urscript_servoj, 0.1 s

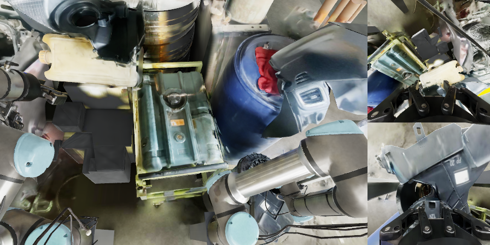R joints 13 -57 138 -171 -90 -96, 220 -658 579, 0 1 -100, -33 94 1, 44. L joints 70 -120 114 -118 -86 12, 434 308 1117, 54 -13 -83, 47 86 17, 74. Camera 12 -9 1707, 46 -14 -88, -6 -99 12
servoj([0.2326, -0.9973, 2.4134, -2.9811, -1.5665, -1.6724]) # right
rq_move(126) # right
servoj([1.2204, -2.0930, 1.9903, -2.0513, -1.5058, 0.2174]) # left
rq_move(39) # left

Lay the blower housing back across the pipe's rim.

servoj([0.2314, -0.9585, 2.4089, -3.0138, -1.5648, -1.6736]) # right
rq_move(246) # right
rq_move(38) # left
